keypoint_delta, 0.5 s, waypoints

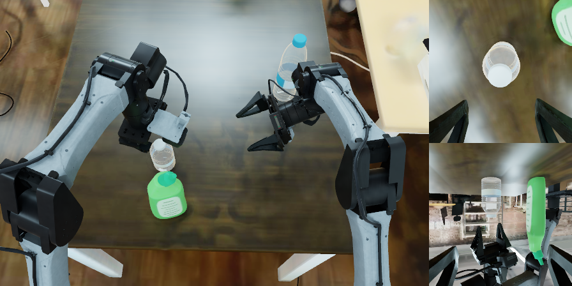R 83 750 415, -90 38 -22, 25 2 -97, 89. L -145 733 393, 5 100 5, -29 6 -96, 69. Camera 883, 1 89 45, 100 -1 0

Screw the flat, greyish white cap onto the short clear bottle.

R500499501499501503502500495 L488460487511506520509486528
